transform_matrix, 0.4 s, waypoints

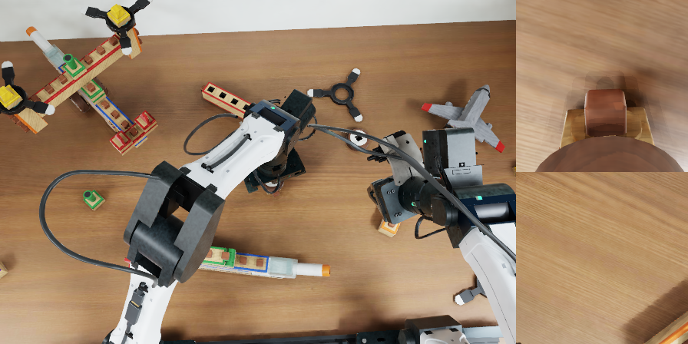R 268 -205 179, 42 21 -88, 37 -93 -5, 55. L 345 -12 47, 0 0 -100, 32 -95 0, 77. Camera 30 27 893, 36 -1 -93, -5 -100 -1
right matrix: 0.830 0.369 0.417 0.268 0.305 -0.928 0.213 -0.205 0.466 -0.050 -0.883 0.179; gripper: 0.055
left matrix: 0.948 0.319 -0.004 0.345 0.319 -0.948 -0.002 -0.012 -0.004 0.001 -1.000 0.047; gripper: 0.077

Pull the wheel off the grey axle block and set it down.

left matrix: 0.948 0.317 -0.007 0.344 0.317 -0.948 0.000 -0.011 -0.007 -0.002 -1.000 0.046; gripper: 0.074
